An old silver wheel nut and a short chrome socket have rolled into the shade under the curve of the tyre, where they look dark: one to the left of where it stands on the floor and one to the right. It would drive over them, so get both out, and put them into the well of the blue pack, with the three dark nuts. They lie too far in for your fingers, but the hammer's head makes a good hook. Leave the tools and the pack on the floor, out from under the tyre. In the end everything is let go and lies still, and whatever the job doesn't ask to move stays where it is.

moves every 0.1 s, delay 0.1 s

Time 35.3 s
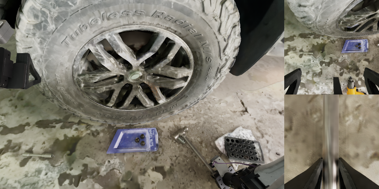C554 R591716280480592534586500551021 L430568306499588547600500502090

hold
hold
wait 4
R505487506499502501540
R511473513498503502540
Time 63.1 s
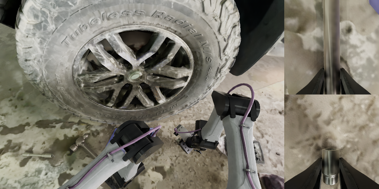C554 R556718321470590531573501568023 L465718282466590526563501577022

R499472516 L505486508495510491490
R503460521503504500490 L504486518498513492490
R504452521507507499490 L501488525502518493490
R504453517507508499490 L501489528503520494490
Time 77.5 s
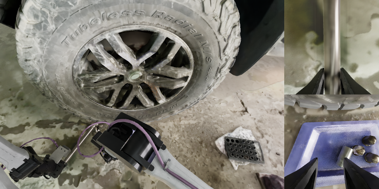C554 R474703318506584554600491503037 L402714289516594530589499454021

R442475505501466509500 L508497463501506501490
R443475503501466509500 L509498467501506501490
R444475503501466508500 L510499471502506500490
R445476502500466508500 L511500473501505499490
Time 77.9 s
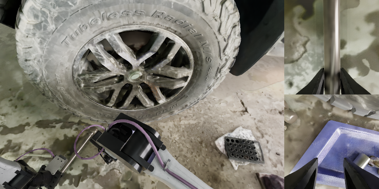C554 R466703318490585551595493531037 L402713279515594530589500455021

R445477501500466508500 L513500473501504498490
R444476502500466509500 L515501480501504498490
R445477503500466509500 L518501486501505497490
R448480501500466509500 L518501492501505497490
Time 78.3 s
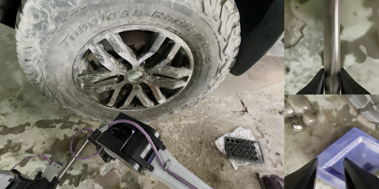C554 R456702316475587543581494558037 L401713274514594530590501456021

R451483499499466508500 L519502493501505497490
R456488498499467507500 L519502493500505497490
R461492496498467505500 L519502493500505496490
R470501495498475504500 L519502493500504496490
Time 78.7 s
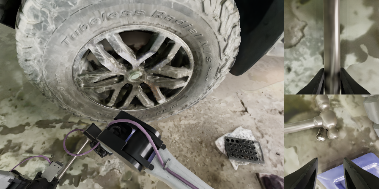C554 R445699318461585535562497578037 L400713275513594531589503455021

R477505496498482504500 L518501493499504496490
R483507497498488504500 L515500494499503496490
R485505498498491505500 L509500497500502497490
R484501501499493506500 L503500500
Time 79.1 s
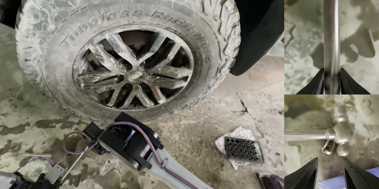C554 R443704316459586529553497585037 L405713272517594530587500451021

R482498503499494507500 L499499502
R481497504500495507500 L498499502
R481497504500495507500 L498499502
R483495503500496507500 L498499502
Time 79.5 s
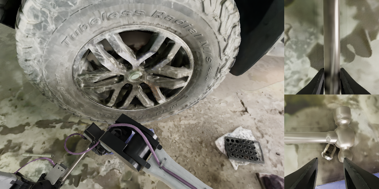C554 R442707317458586528551497586037 L405713272517594530587500451021

R484492502499496506500 L498499502
R484490501499496506500 L498499502
R483488502499496507500 L498499502
R483488502499496507500 L498499503
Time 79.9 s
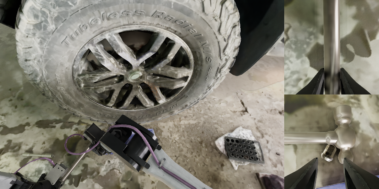C554 R442708317458586528551497586037 L405713272517594530587499451021

R484489501499496507500 L498499503
R486490502500497506500 L498499502
R490493502500498504500 L498499502
R493494502501499503500 L498499502
